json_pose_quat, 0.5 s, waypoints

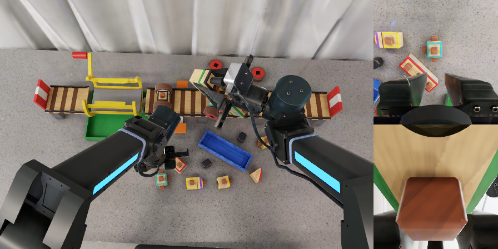R 441 -28 313, 45 89 -5, -89 44 -13, 31. L 296 89 97, -3 1 -100, -9 100 2, 28. Camera 150 3 845, 33 1 -94, -1 -100 -1
{"right": {"position": [0.441, -0.028, 0.313], "rotation": [0.608, -0.419, 0.593, 0.321], "gripper": 0.031}, "left": {"position": [0.296, 0.089, 0.097], "rotation": [0.015, 0.044, -0.999, -0.007], "gripper": 0.028}}

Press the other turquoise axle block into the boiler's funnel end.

{"right": {"gripper": 0.000}, "left": {"position": [0.266, 0.085, 0.067], "rotation": [0.004, 0.048, -0.999, 0.009]}}
